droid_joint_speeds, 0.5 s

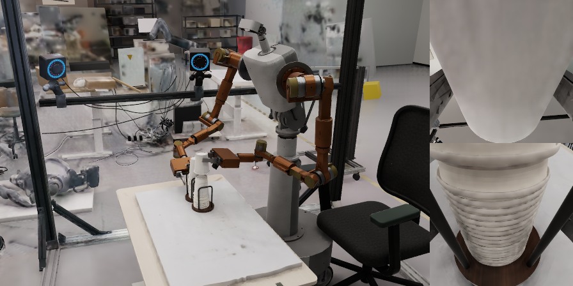R joints 130 -83 -104 -67 88 63 -91, 352 -33 101, -1 93 -37, 100 1 0, 80. L joints 69 101 -31 -93 -77 -74 -87, 341 104 276, 99 -1 14, 0 100 2, 58. Camera 874 1743 976, -32 -88 -34, -94 34 0

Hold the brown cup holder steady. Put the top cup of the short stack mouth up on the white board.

[-0.04, 0.10, 0.02, -0.17, -0.07, 0.03, 0.16, 0.00, 0.28, -0.24, 0.15, -0.32, 0.02, 0.32, 1.09, 0.34]
